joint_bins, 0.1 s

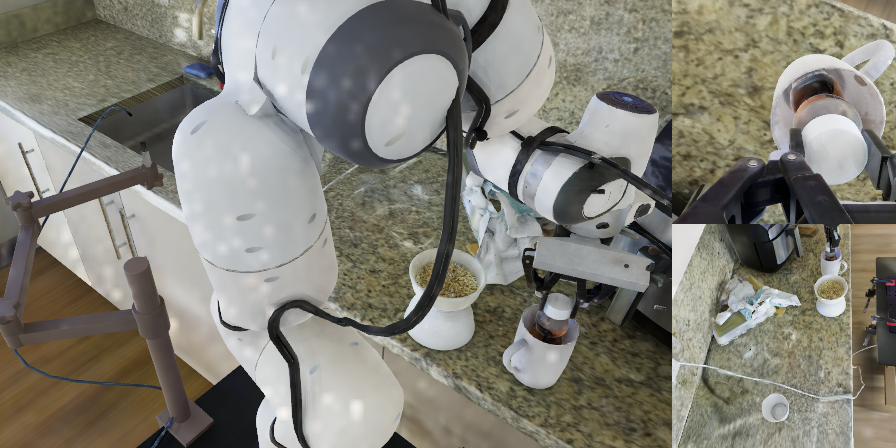R joints -11 -10 -8 -147 -4 138 -37, 417 -142 162, -1 -1 -100, -35 94 -1, 41. Camera -265 -279 816, 59 51 -63, 65 -76 0

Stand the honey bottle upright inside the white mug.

128 129 128 128 128 129 128 1
